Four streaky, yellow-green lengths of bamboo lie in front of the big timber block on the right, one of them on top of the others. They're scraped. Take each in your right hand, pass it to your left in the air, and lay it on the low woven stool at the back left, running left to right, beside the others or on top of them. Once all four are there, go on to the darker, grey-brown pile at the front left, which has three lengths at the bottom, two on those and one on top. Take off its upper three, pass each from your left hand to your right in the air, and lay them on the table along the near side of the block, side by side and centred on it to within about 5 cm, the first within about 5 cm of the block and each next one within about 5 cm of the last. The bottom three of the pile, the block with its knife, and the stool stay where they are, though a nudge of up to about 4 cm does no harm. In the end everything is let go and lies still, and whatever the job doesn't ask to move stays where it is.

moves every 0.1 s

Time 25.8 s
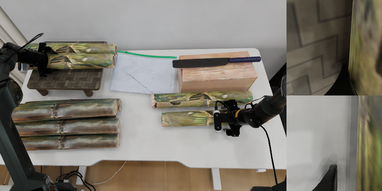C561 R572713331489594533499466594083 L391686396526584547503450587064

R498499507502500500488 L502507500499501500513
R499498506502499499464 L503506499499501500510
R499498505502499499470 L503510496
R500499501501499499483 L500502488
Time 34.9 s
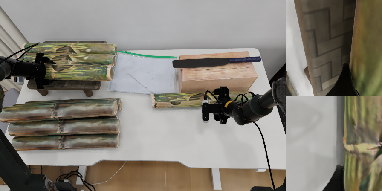C561 R560698345489581558500441581074 L394682379527583549504448586061

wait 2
R497512510500500500495 L500507504
R495525520500500500495 L500515508
R493533528 L500518508
R492532531 L501518505
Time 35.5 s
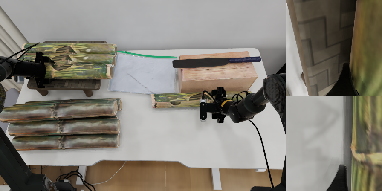C561 R560706349489582557499443582069 L393683381526583550503448585061

R493524526 L502516502
R495516521 L503513501
R496511511 L503515500
R497507507 L503516499
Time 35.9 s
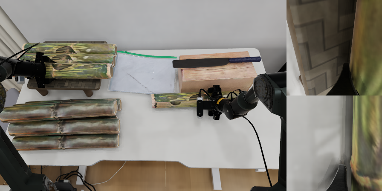C561 R559712354489581558499442581069 L393683382526582551503447585061

R498503505 L503516499498501500514
R499503503 L503516498498501500513
R499502502500500500475 L503515497498501500510
R499502502500500500475 L503515497
